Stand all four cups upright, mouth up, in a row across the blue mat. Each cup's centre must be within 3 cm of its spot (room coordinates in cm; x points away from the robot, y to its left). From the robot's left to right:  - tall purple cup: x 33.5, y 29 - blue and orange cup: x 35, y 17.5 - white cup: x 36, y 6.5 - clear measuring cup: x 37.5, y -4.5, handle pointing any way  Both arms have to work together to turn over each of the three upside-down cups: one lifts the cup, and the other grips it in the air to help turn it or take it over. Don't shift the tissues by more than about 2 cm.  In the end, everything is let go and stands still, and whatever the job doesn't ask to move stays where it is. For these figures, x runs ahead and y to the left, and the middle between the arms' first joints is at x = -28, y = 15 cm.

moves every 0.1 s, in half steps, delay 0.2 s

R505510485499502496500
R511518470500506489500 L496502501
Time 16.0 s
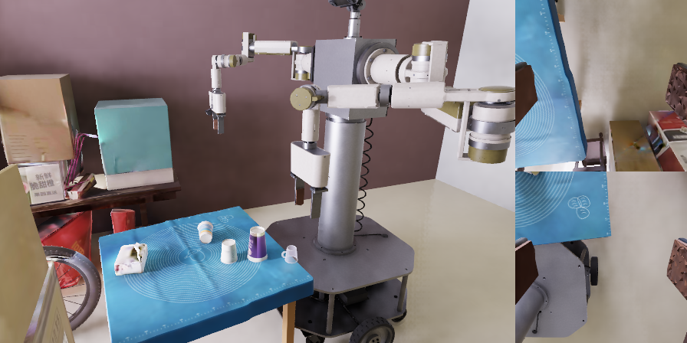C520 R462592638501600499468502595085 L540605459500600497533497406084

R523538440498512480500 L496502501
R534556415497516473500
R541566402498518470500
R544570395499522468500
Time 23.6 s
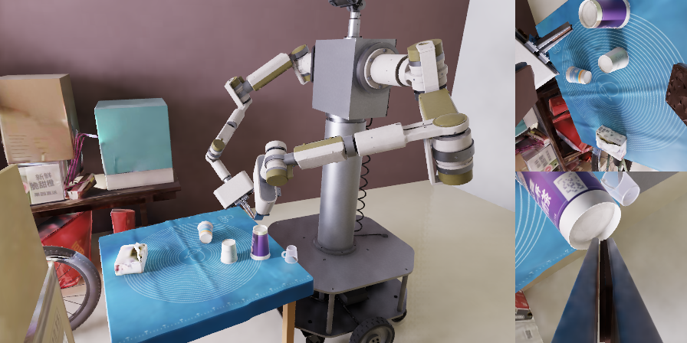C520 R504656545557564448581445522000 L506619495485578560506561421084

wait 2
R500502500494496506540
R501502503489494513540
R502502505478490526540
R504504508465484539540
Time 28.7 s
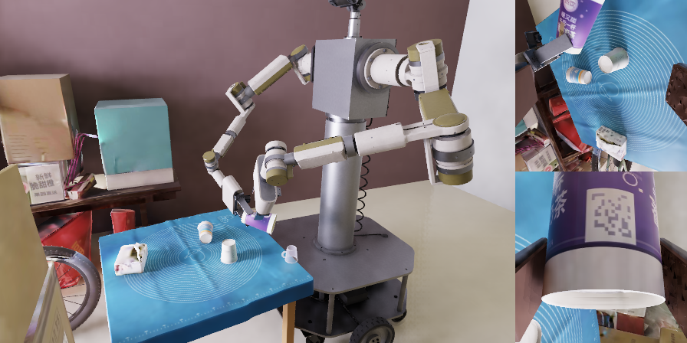C520 R498653538550534421485413453061 L506619495485578560506561421084

R480494502518536438490
R482494502516534436490
R483494500512534436490
R482494502512534436490
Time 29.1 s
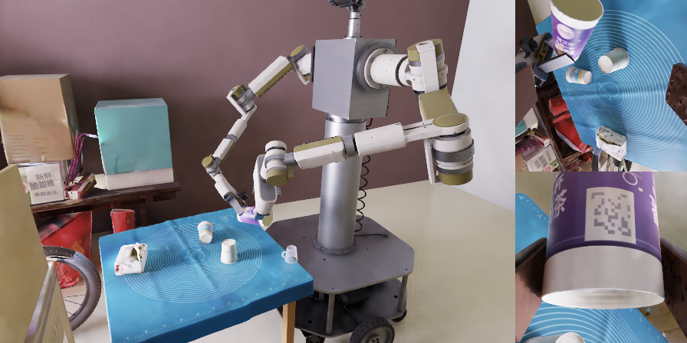C520 R494651538541521411434440455061 L506619495485578560506561421084

R482494502513532434490 L487508512508500503500
R482494502508532435490 L475514523513500507500
R482496502506534434490 L450530546526498511500
R482494502506532434490 L427542568539496516500
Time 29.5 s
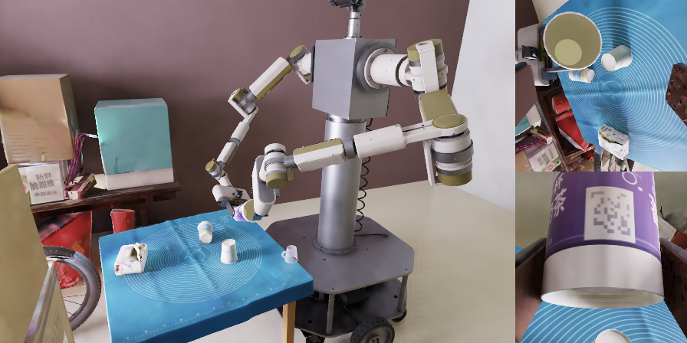C520 R489649538524511404404486474061 L501621499482573566504568427084

R482492502504532434490 L427550576539496516500
R482494502502532433490 L428550578537496515500
R484496503499530438490 L454538564523498508500
R484494503498530444490 L479528548508498501500
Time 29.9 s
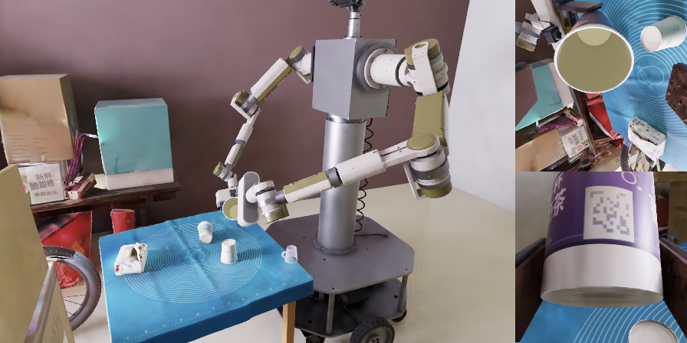C520 R485648538504507400407536499061 L485630514472550582496585447084

R490496503499520460490 L491512525
R497498503498512476490 L500502506
R497500501500506489490
hold
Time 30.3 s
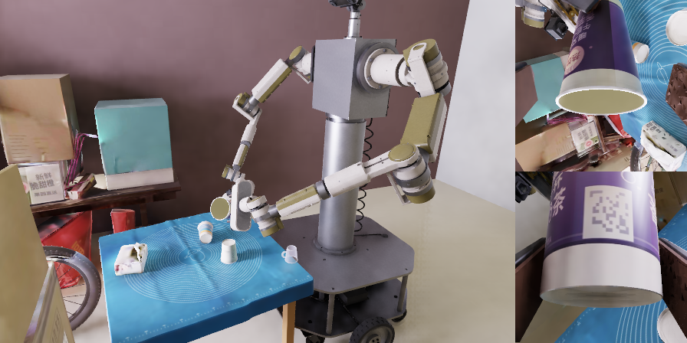C520 R483647538491506401420560511061 L483632518471547583496586449084

hold
hold
L496508511
L495514521
L488526545
